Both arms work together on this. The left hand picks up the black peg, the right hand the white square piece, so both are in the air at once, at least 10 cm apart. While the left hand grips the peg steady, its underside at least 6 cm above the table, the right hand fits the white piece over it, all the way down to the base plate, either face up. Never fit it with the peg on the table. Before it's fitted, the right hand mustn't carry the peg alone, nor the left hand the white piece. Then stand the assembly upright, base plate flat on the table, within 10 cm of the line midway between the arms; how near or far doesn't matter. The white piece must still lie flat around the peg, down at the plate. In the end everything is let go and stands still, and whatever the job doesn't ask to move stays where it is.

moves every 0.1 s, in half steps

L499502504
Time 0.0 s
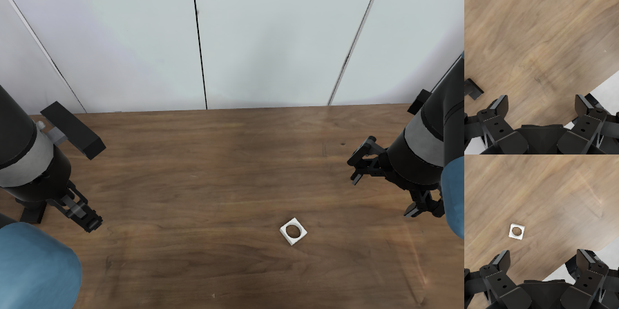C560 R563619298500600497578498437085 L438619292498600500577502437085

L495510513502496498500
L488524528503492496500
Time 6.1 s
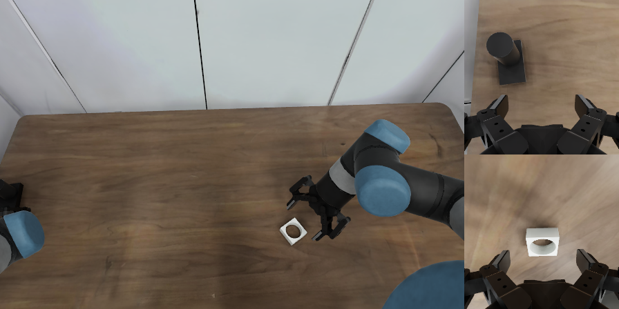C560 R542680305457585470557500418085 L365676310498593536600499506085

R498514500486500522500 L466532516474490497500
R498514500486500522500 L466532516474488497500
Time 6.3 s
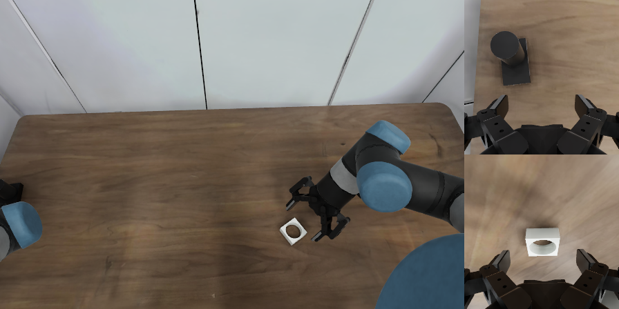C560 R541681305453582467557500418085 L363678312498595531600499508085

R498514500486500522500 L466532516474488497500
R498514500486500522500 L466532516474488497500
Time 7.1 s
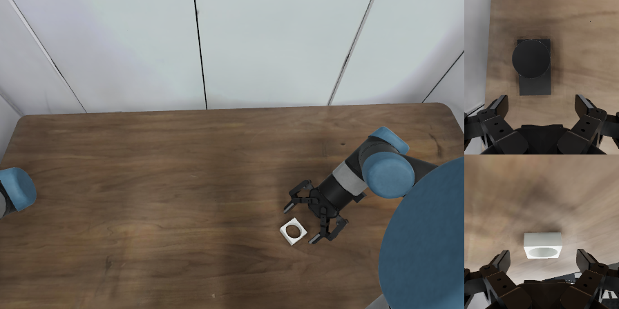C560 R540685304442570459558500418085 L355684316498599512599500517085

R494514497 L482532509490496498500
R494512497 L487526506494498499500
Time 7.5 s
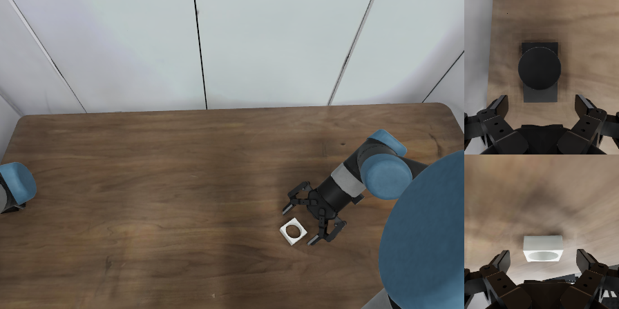C560 R539686304441569458558500418085 L354687317498600509598500518085

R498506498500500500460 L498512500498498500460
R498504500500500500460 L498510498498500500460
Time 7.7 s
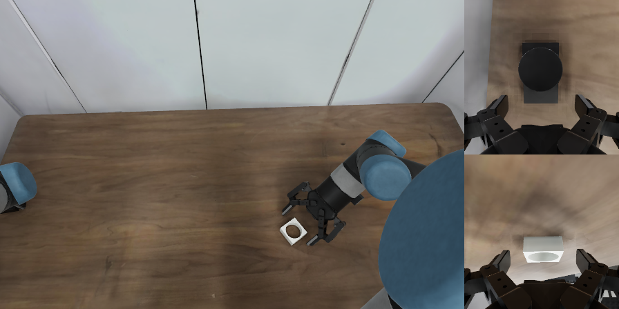C560 R539686304441570458558500418077 L353687317498600509598500518078

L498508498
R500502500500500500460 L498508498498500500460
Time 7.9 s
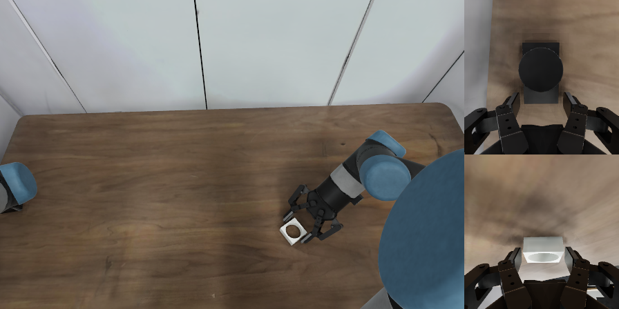C560 R539687304441570458558500418056 L353687317498600509598500518056

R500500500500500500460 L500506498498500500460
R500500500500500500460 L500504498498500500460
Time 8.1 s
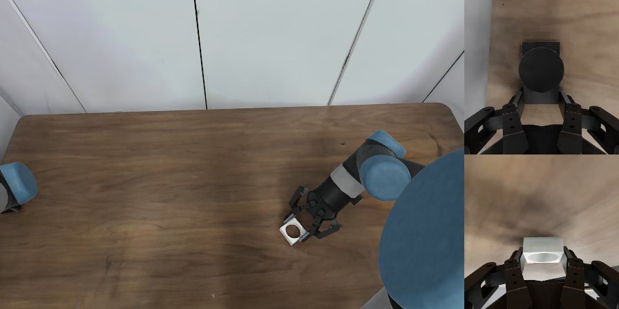C560 R539687304441570458558500418045 L353688317498600509598500518044

R502498500500500500460 L500502498500500500460
R502498500500500500460 L500500498500500500460
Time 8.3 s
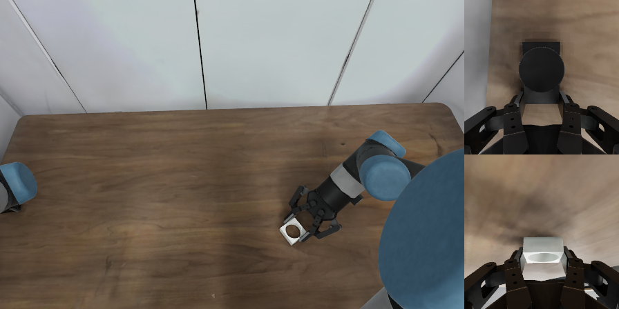C560 R539687304441570458558500418045 L353688317498600509598500518042

L500500498500500500460
L500500498500500500460
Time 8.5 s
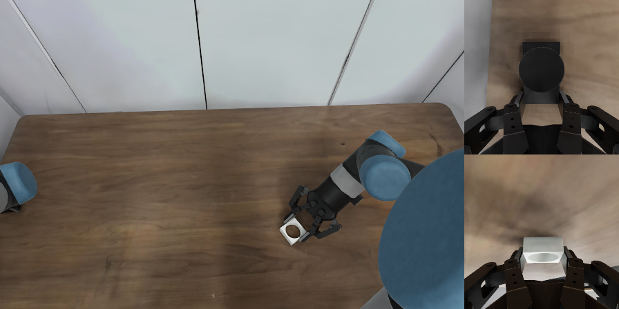C560 R539687304441569458558500418045 L353688317498600509598500518042

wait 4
R500486502 L502490498
R498474502 L504482499
R489448506 L521462498500506500490
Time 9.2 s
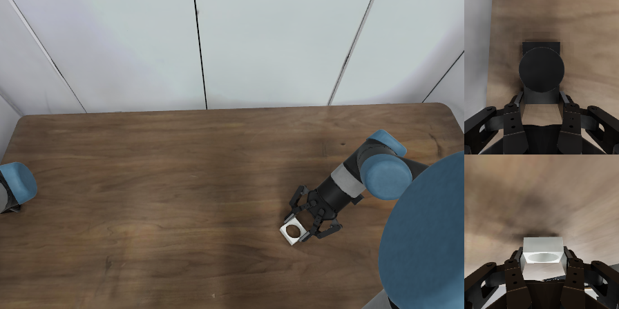C560 R539685304441569458558500418045 L353687317498600508598500518042

R478428510 L537444499500510500490
R456406518500496500490 L575424502500522500490
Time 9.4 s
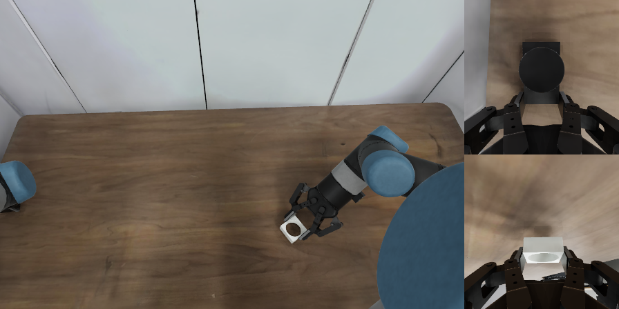C560 R538681304441569458558500418045 L355685316499600508599500517042

R434390526 L605412504500530500490
R416378533500494500490 L633402505500540500490
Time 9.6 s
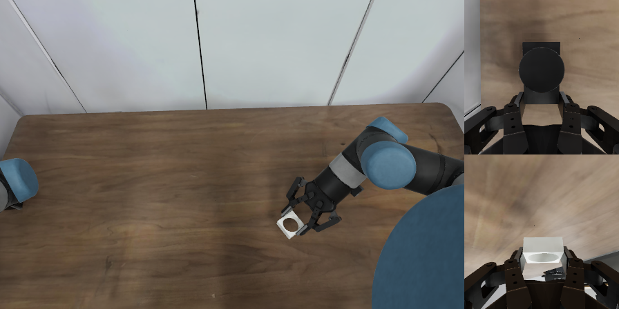C560 R535675305442569458559500419045 L361680317499600508599500511042

R405372537 L652398505502544500490
R423400528 L622420503502536500490
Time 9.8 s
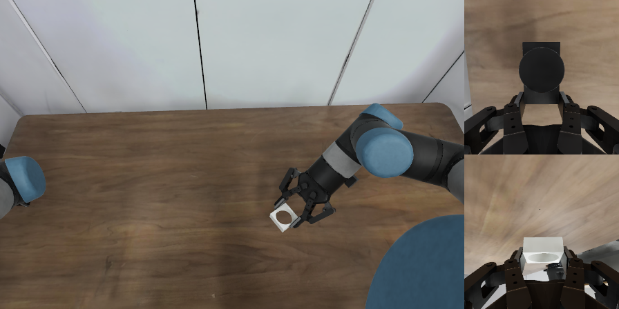C560 R530668308442569457559500420045 L369674317500600508600500502042

R419398529500496500490 L628420502502536500490
R417394531500496500490 L634418503502538500490
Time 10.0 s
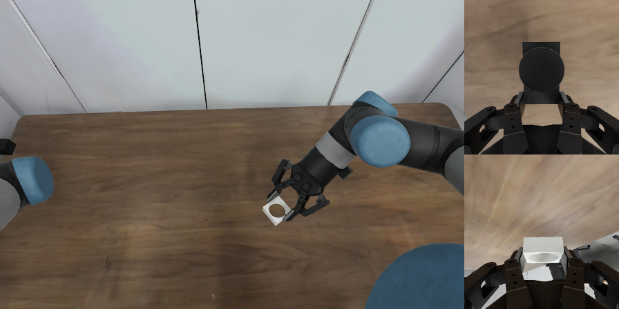C560 R525662309443569456560499420045 L376670317500600508600500495042

R408384535500494500490 L646410504500542498490
R399376538502494500490 L660402504500546498490
